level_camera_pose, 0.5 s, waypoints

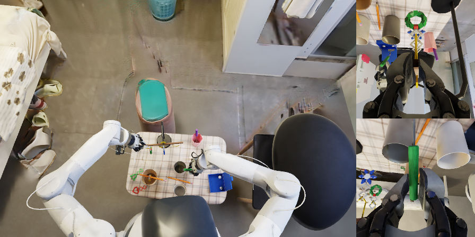R 84 1254 275, -38 92 -3, 15 3 -99, 13. L -164 1187 390, 50 87 4, -8 0 100, 8. Camera 1433, 2 91 42, 100 -2 0
R521813319462592497515503401013 L459797348550587504492500600008

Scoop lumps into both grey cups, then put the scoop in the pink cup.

R530826316479598498513501401000 L459797348550587504492500600000
